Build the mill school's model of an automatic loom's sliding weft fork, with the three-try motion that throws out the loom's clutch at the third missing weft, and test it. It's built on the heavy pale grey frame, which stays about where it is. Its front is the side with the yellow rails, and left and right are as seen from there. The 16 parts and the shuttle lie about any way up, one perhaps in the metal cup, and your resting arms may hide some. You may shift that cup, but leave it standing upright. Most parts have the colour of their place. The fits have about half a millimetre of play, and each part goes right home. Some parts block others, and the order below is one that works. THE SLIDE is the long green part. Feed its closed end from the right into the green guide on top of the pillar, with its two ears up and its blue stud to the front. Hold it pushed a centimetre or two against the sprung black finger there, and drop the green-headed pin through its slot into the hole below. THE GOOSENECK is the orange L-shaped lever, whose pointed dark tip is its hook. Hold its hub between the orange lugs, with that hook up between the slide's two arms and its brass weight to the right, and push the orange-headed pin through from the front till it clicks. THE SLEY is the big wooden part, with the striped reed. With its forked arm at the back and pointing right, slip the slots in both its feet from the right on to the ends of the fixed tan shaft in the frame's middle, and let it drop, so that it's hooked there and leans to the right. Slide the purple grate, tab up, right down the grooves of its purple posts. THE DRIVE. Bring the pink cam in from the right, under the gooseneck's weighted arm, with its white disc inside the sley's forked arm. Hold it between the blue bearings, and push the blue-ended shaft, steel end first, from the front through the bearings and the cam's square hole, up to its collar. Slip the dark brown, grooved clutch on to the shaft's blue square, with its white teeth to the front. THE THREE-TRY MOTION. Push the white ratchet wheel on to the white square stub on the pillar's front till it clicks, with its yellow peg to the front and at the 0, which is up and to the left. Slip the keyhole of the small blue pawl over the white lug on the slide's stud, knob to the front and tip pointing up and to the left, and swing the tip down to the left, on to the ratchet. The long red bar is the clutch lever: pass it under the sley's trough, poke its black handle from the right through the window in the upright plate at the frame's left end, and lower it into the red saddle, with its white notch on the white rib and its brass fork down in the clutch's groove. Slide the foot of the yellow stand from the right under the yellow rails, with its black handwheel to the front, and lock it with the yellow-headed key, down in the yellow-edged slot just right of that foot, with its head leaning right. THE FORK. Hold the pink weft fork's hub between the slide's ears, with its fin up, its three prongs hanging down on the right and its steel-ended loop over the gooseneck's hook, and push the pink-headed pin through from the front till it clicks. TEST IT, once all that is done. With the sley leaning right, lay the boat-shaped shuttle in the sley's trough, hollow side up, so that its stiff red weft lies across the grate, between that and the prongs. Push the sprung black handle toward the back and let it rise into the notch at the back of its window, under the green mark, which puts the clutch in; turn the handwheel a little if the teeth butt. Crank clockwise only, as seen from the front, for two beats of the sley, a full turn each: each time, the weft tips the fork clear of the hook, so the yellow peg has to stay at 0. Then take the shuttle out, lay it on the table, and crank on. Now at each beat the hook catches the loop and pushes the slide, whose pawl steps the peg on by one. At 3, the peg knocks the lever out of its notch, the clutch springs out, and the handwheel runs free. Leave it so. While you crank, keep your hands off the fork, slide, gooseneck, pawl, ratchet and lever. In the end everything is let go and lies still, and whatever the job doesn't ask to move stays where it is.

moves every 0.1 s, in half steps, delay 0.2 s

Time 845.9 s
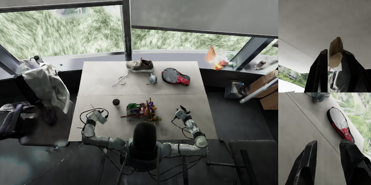C563 R578745347471536589558433546030e590701271 L427771341486590542430521432016e435707284

R441470495516462478500 L553446505518512458490
R441472495516462478500 L555446505518510458490
R441474493516460478500 L557446505518510456490
R441474493516460478500 L561446504520510456490
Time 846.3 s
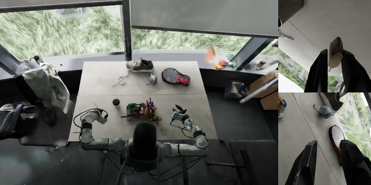C563 R568740346456533584536421550030e590700271 L434762341510585551434544439016e434707278

R443472493516462478500 L563446504520510456490
R445472495516462478500 L567448504520510458490
R443472495516462478500 L571448504520510456490
R445472495516462480500 L573448503520510456490
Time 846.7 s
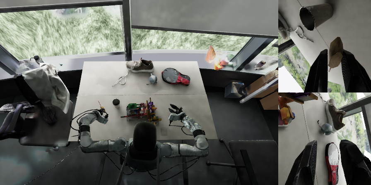C563 R558735344442533574513413549030e591702272 L443754341532574559445565447016e434707275

R447470495516464478500 L575450503520510456490
R447472497516464478500 L578454501518510456490
R447472497516464478500 L578454499518510456490e504488498
R449474497516464478500 L580454499520510456490e502486500
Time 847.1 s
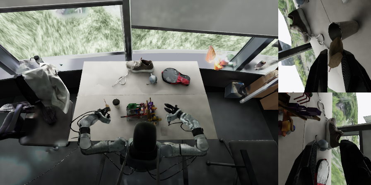C563 R548731343430535562490409540030e592708274 L454747341551557565461582458016e434707273

R451476494516464476500 L583450502522508456490
R449478493516464476500 L589444506526510455490
R449482493514464477500 L588456500520508456490
R467492493507476485500 L558472501511506471490
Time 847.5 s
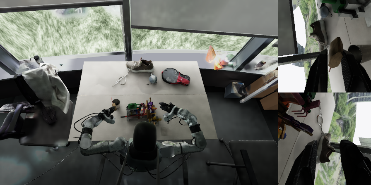C563 R538725342422539549470408525030e593716281 L467740341565535567481594470016e434706273

R465492493507476485500 L558476499509504471490
R457488494509472483500 L566472498513506467490
R459486496509476489500 L556478497509504471490
R460494498507478487500 L558478497511504471490
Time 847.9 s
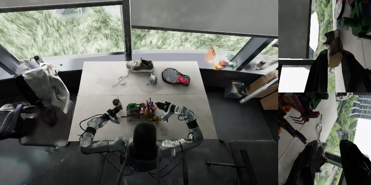C563 R533724342420544540458410515030e591718288 L476736341571519568495597477016e434707274

R447496497509474483500 L566474498513504467490
R449492497509476487500 L560480497510506473490
R474500498503486494500 L556482497510502473490
R490500499 L564480496509502469490
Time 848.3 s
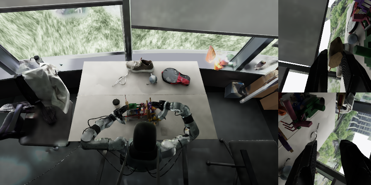C563 R524722341418550529448414500030e586718297 L489732340577499564513598486016e434707282

R492496497 L560484495508504473490
R489494495 L556482497510502473490
R489494495 L556482497510502473490
R489494495 L560482495510504473490e524538562
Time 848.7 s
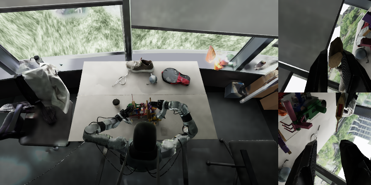C563 R524723341419551528447415500030e585718299 L499729340576483562528596492016e436710293

R491494495 L530484499506498481490e513530531
R494496497 L528478499509500483490
R496496496 L532474497510502483490
R498498498 L534484495507504485490
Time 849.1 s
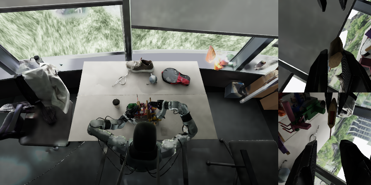C563 R523722341418551528447415500030e585718299 L507728340575472560538592495016e440714302

L524488498505500488490
L520490498503500490490
L518492498503500490490
L516490499503502490490
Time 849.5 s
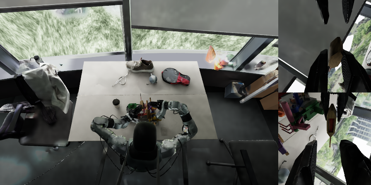C563 R523722341418550528448415499030e585718299 L513727339574465558545589498016e443717306

L516490497503502490490
L516490497503502490490
L512492497501502494490
L506494497
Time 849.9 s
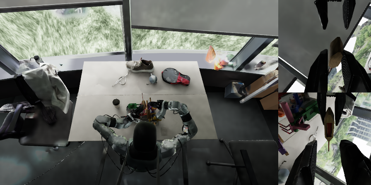C563 R523722341418550527448415499030e585718299 L515726339573461557548588499016e445718309

L502494496
L502494496
L502494496
L502494496
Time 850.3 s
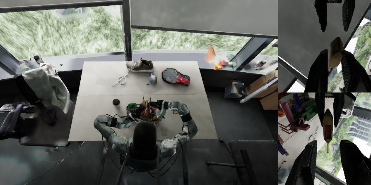C563 R523722341418550527448415499030e585718299 L516726339572460556549587499016e446719310

L502494496
L502496498
hold
hold
hold
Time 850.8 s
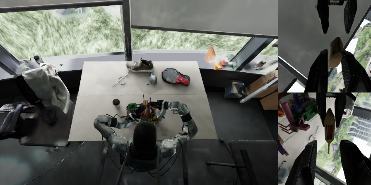C563 R523722341418550527448415499030e584718300 L516725339572459556550587499016e446719310

R495496507496490500500
R491494513492478503500
R485504515494484501500
R487516515
R491516509
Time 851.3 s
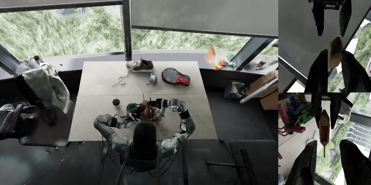C563 R520721342415549518450414497030e581718304 L516725339572459556550587499016e446719310

R489514507
R489514507
R486514505
R486514503
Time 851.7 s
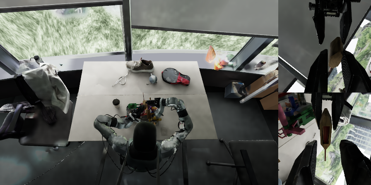C563 R518723343415550518449414497030e579719306 L516725339572459556550587499016e446719310

R490512503
R490512503
R488514503
R490514503
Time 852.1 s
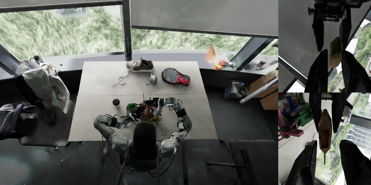C563 R516724344415550518449414496030e578720307 L516725339572459556550587499016e446719310

R496510502
R500506502
R500506500
R500506500
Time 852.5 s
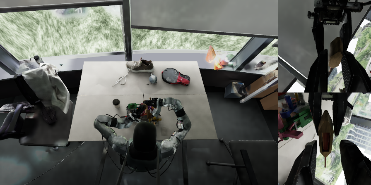C563 R514725344415550518449414496030e578721307 L516725339572459556550587499016e446719310

R500504500
hold
hold
R502504502
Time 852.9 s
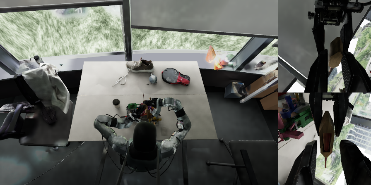C563 R514726344416550518448414497030e578721307 L516725339572459556550587499016e446719310

R504506502500502498500
R504504502
hold
R502498502500502500470
R502498502500502500470
R502500502500502500485
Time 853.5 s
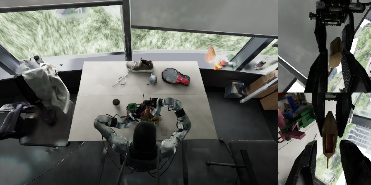C563 R514726344416551518448415497016e578721307 L516725339572459556550587499016e446719310

R502500502500500500486
R502500502500500500486
R502500502500500500486
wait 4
L498500500500500498514
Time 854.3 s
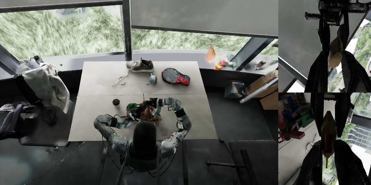C563 R515726344416550519448415497015e578721307 L516725339572459556550587499016e446719310

L498500500500500500511
L498500500500498500508
R498496498
R498496498
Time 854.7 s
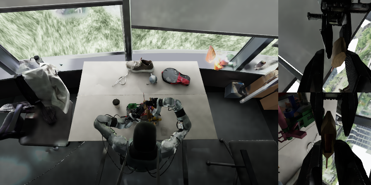C563 R515727344416551519447415497015e578721307 L516725339572459556551586499025e446719310

hold
hold
hold
hold
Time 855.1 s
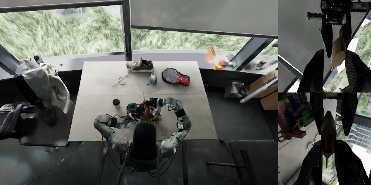C563 R515726344416551519448415498015e578721307 L516725339572459556550587500025e446719310

hold
L493506493
L485510485
R500512498501500490490 L468518477
R499524494502500482490 L457520468500500498500
R501538492503500470490 L442524481488494497500
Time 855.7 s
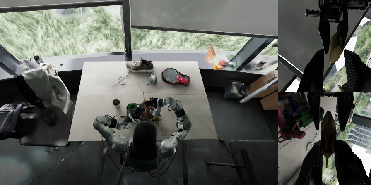C563 R515726344416551519447415497015e578721307 L513727337571460558550587499025e444719307

R505546489503500464490 L433524494478490496500
R505538493503500470490 L446518501480492496500
R509540493503500468490 L446520507473490494500
R515544493505500463490 L435526516467486493500
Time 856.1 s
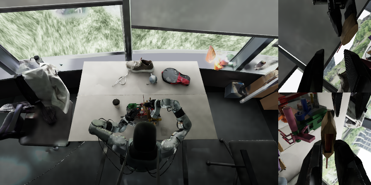C563 R515732342426565519434425495015e577720307 L502731336567465565551586494025e439717300

R514534495503500472490 L447522515474488496500
R518534496503500470490 L449524515471488495500
R524538494505500463490 L440526520467486495500
R520532496505500469490 L447520517474488496500
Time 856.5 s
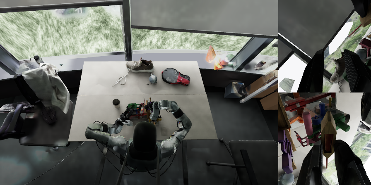C563 R517738341438576520422438494015e577718307 L493734338561474574554583485025e436714294

R526534496505502469490 L447520517471488495500
R532538495507502465490 L438524520467484495500
R526530496505502471490 L447518517476486496500
R526538498506500473490 L447518517473486494500
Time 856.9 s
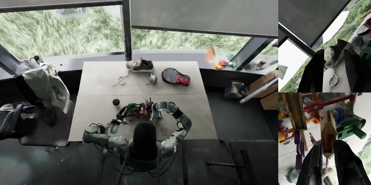C563 R521744339454586522411454492015e577717307 L483737342554487583557578476025e435711288

R530548497505502471490e506492495 L438522520469484495500
R524540500506502477490e506488495 L445516517476486496500
R514524501503502488490 L444518519473486494500
R504510502 L434522522469482495500
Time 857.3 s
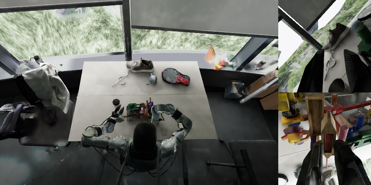C563 R525750338467591525406468491015e578717307 L474740345546499589561573468025e434708283

R504504504 L443514517478484496500
R504502504 L442514519476484496500
R502502504 L434518522471484495500
R502502504 L442512519478484496500
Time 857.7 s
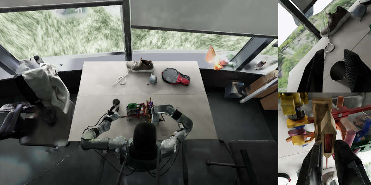C563 R525751338468591524405469491015e578716307 L466743347541513590565565461025e434707279

Re500488498 L443512517480484496500
Re500486498 L443512515478484498500
L437512518478482498500
L455506512486488499500e502492502
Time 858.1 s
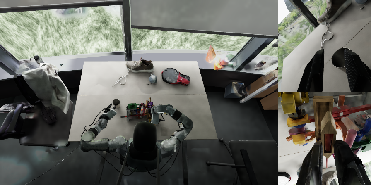C563 R525751339469591526405470490015e578715307 L457746350534527590570557457025e434706278

L463506511490490499500
L467502511492490499500
L469492517494492499500
L467500511492492499500
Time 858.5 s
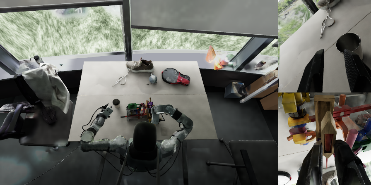C563 R525752338469592525405470491015e578714306 L451749352529535589573552455025e434705277

L469500509494492501500
L471500509494492501500
L473500509494492501500
L473498509494492501500
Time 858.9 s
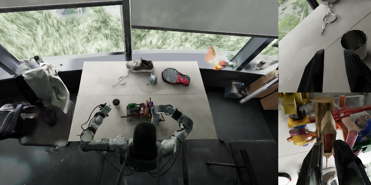C563 R525752338469592525405470491015e578714306 L448750353527540587574549454025e434705278

L479498508496492500500
L482496506
L486494505
L488494505
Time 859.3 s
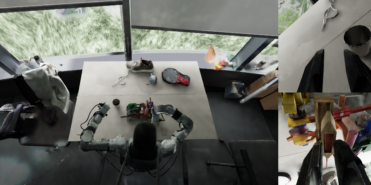C563 R525752338469592525405470491015e578714306 L446750354525543586575547454025e434705278

L488494505
L488492503
L492494503
L494496501
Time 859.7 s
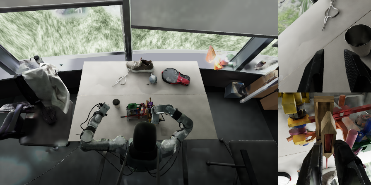C563 R525752338469592525405470491015e578714306 L445750354524543587576547455025e434705278

L496498500
hold
hold
R500506500
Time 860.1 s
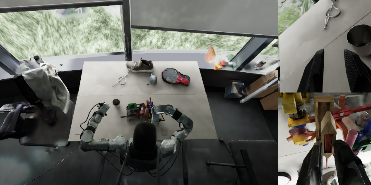C563 R525752338468592525405470491015e578714306 L444750354524543587576548456025e434705278

R500512500
R500512502
R500516500502500500490
R500518500
R500516498
R500514500
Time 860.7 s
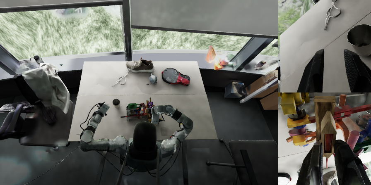C563 R525753339468591526405469491015e578715306 L444750354524543587576548456025e434705278

R500518500502500500490
R500516500
R500512498
R500510498
